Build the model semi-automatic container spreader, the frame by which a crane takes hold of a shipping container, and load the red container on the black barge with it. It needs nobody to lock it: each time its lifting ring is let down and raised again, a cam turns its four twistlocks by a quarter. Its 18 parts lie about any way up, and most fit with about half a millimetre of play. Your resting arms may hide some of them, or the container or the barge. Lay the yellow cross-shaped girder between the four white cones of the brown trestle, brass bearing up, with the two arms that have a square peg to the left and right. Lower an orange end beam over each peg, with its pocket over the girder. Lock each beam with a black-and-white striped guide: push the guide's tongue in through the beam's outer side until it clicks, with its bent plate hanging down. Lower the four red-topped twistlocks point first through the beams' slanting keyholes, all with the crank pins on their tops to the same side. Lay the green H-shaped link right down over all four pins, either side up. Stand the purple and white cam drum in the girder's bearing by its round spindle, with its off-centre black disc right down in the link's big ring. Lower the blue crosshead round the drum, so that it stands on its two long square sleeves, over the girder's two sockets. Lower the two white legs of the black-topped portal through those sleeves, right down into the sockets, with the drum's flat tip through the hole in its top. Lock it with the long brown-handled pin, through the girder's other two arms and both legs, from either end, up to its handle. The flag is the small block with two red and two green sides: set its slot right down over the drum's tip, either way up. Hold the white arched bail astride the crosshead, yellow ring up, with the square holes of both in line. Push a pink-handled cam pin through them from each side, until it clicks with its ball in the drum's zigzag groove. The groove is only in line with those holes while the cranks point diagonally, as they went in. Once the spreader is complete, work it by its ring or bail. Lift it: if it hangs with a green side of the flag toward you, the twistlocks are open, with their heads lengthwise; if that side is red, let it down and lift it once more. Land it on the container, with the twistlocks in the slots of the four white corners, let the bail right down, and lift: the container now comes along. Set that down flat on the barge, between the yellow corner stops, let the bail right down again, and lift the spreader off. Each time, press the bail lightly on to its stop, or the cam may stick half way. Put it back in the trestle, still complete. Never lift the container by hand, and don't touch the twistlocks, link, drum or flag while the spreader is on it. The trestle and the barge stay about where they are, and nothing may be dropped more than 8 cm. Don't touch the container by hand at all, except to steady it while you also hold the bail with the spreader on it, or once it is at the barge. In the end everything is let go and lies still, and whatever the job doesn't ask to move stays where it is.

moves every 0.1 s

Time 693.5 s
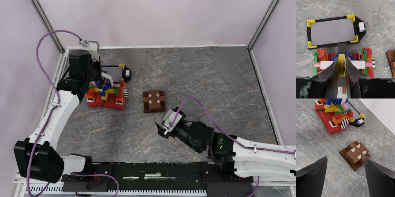C560 R504679337427512567561467572060 L440678393511549587599501487009

L499501497
L499501497
L499501498
hold
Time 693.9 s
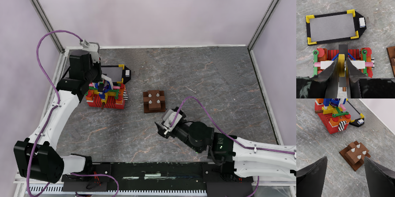C560 R504679337427512567561467572060 L440679392511552585599501487009

L501496503
L502492505504500499492
L502492505504500499492
L499497504504499499492
L497502504504498499492
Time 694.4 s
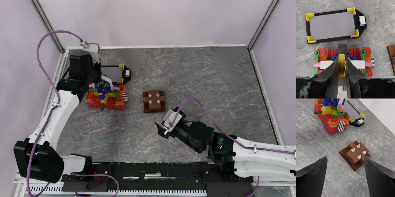C560 R504679337427512567561467572060 L440680391510553584599501487009

L497506504505499498492
L498508505506499498492
L498508504506499497492
L497505504506499497492
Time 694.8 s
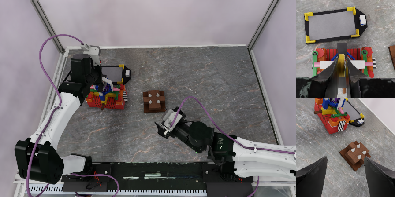C560 R504679337427512567561467572060 L440683391511552585599501487009

L497505503505499497492
L496506502503499498492
L496508502
L497509501
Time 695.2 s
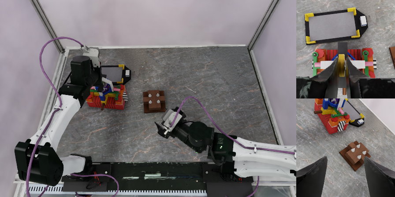C560 R504679337427512567561467572060 L440684391510550586599501488009

L497510501500499499492
L497511500
L497510500
L497510500
L497510500
L497510500
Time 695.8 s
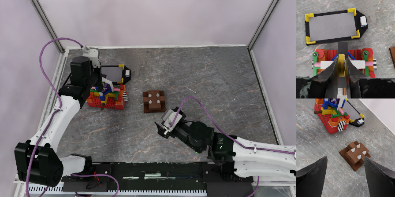C560 R504679337427512567561467572060 L440684391510549586599501488009

L497511500
L497510501
L498508501
L500505501
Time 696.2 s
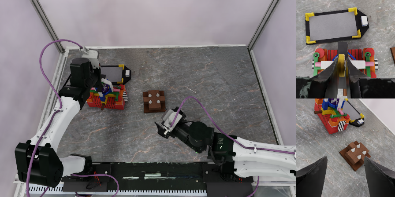C560 R504679337427512567561467572060 L439685391510549587599500488009

L500505500
L500505500
L500505500
L500505500
L500504500
L500505500
L500505500
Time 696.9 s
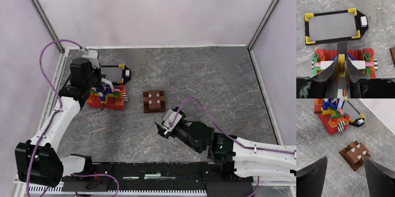C560 R504679337427512567561467572060 L439685391511548587599500488009

L500504500
L500504499
L500504499
L499504498
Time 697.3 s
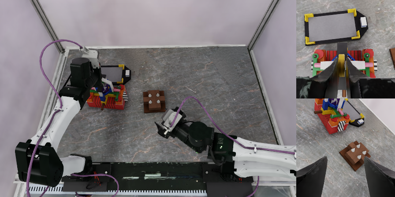C560 R504679337427512567561467572060 L439685392511548587599499488009

L500504498
L500501494496500501492
L501498490494501501492
L499492490493501501492
L498487490493500501492
L498481490494500501492
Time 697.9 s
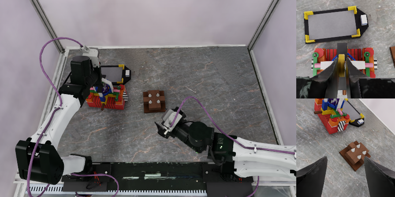C560 R504679337427512567561467572060 L439685392510551585599500488009

L498476489496500501492
L498470489
L499465491
L500456497505500499492
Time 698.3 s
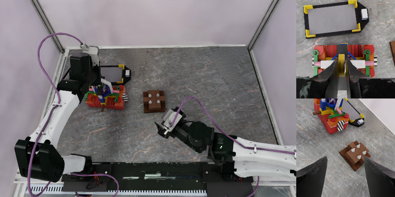C560 R504679337427512567561467572060 L439684390510557581599500488009

L500448503509500499492
L501452503510500499492
L501458502509500499492
L500465500508500499492
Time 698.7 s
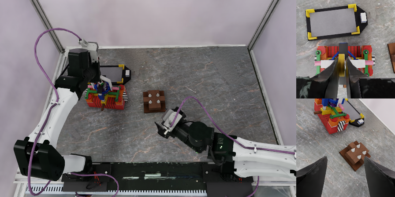C560 R504679337427512567561467572060 L439679391510556582599500488009

L500466499508500499492
L500467500508501499492
L500467500508500499492
L500467500509500499492
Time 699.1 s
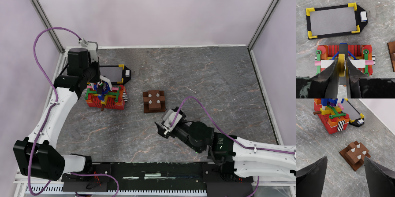C560 R504679337427512567561467572060 L439678390510557581599500488009

L501470502509500499492
L501474502509501499492
L501480502507501499492
L501484503506500499492
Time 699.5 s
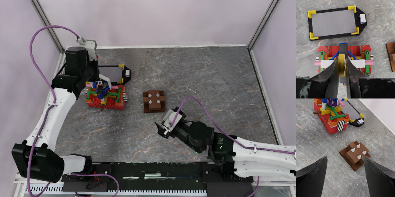C560 R504679337427512567561467572060 L439675389510556582599500488009

L501485505507500499492
L501485506507500499492
L501485506506500499492
L501486506506500499492
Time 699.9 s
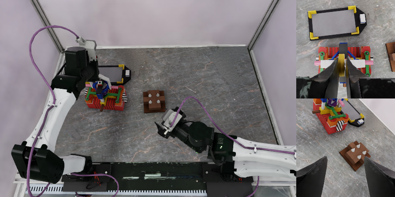C560 R504679337427512567561467572060 L439675389510556582599500488009

L501487506506500499492
L502486507507500499492
L502486507507500499492
L502487508506500499492
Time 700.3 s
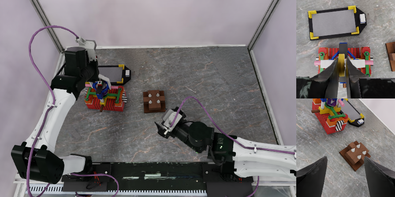C560 R504679337427512567561467572060 L439674389510555583599500488009

L501489507506500499492
L501491506504500499492
L501493504503500500492
L501495503
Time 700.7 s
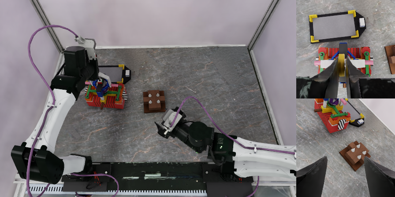C560 R504679337427512567561467572060 L439673390510553584599500488009

L501495503
L501496503
L501496502
L501497502
L501498502
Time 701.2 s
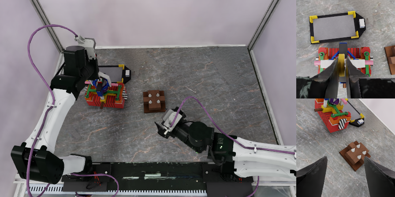C560 R504679337427512567561467572060 L439672390510552585599500488009

L500498502
L500498502
L499499502
L500499502
L499499502
L500499502
L500499502
L501499502
L500499502
L498498497497500500492
L497498491492499501492
L497488502492499501492
L496484514493499501492
L494491538496498500492
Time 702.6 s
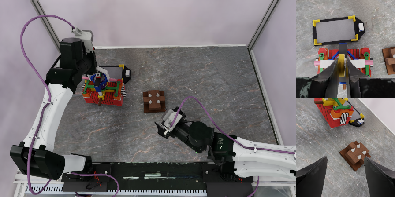C560 R504679337427512567561467572060 L439662392510551585599500489009

L490499554498496500492
L486513557495495500492
L485520556492495500492
L485519554493495500492
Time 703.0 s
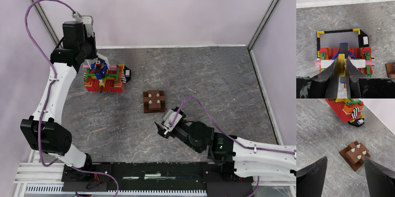C560 R504679337427512567561467572060 L437662408506553585600500493009

L485515552494495500492
L486512546495496500492
L487511540495496500492
L489509530497497500492
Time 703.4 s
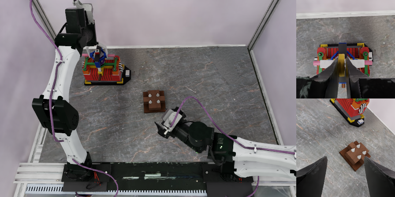C560 R504679337427512567561467572060 L434662427503552585600500497009

L490508524498497499492
L492510511497498499492
L492510504496498500492
L492511499496498500492
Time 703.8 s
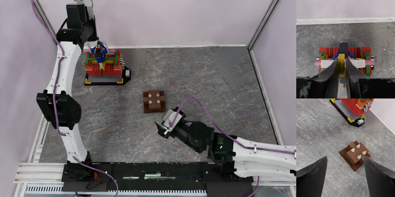C560 R504679337427512567561467572060 L434662432502551586600500498009

L493511498496498500492
L492512498496498500492
L492511498496498499492
L493511498496499499492
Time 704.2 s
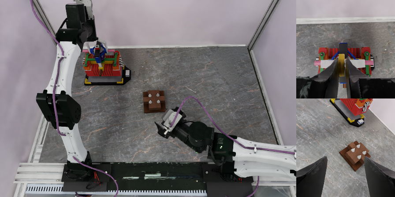C560 R504679337427512567561467572060 L433662432502551586600500498009

L496510498496499499492
L499509499497500499492
L502507500
L503504500
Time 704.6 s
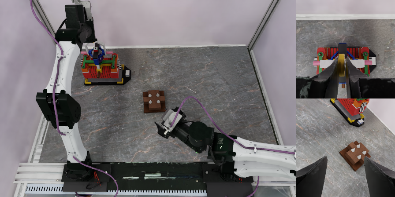C560 R504679337427512567561467572060 L431664432500554584600500500009

L503501500
L503500500
L502500500
L502500500
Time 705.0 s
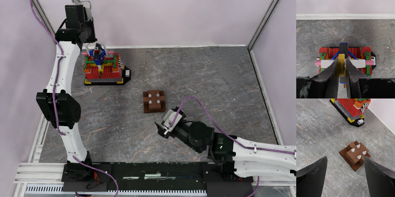C560 R504679337427512567561467572060 L431664432500554584600500500009

hold
hold
hold
hold
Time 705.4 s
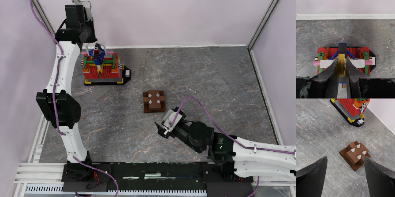C560 R504679337427512567561467572060 L431664432501554584600499500009

hold
hold
hold
hold
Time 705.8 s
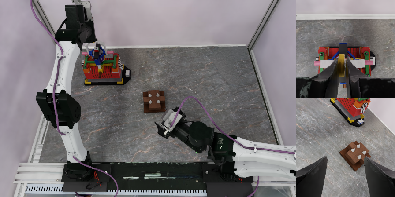C560 R504679337427512567561467572060 L431664432501554584600499500009

hold
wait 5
L499500503502500500492
L498500506505500500492
L499502505504500500492
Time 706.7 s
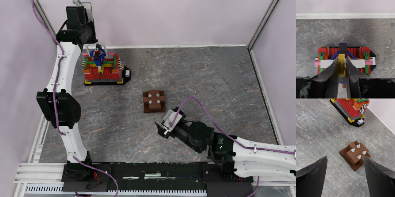C560 R504679337427512567561467572060 L431666432501555584600499500009

L499501503504500499492
L499494501505500499492
L499491501506500499492
L498490500506500499492
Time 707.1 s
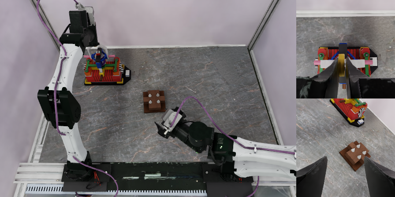C560 R504679337427512567561467572060 L432672434501555583600499499009

L498490498505500499492
L497494496504500500492
L496497496
L495500495501500500492
